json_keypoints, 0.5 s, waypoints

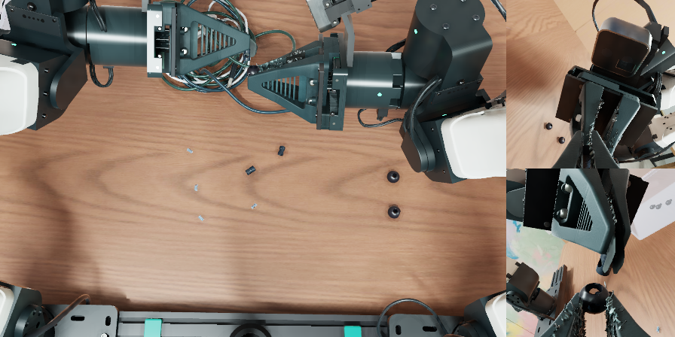R 255 -3 186, 5 100 -5, 80 -7 -60, 14. L 285 20 209, 6 -99 -15, -57 -16 80, 6. Camera -8 -9 685, 32 2 -95, 3 -100 -1
{"right": {"points": [248.9, -123.0, 191.7, 241.4, -2.1, 195.8, 268.6, -4.6, 175.3]}, "left": {"points": [278.0, 138.3, 226.6, 277.6, 17.8, 219.0, 292.4, 21.9, 198.3]}}

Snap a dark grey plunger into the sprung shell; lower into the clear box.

{"right": {"points": [247.3, -117.9, 193.5, 240.2, 2.6, 195.5, 262.5, 1.1, 179.5]}, "left": {"points": [278.5, 136.7, 229.8, 275.5, 16.6, 222.5, 287.0, 19.0, 206.3]}}
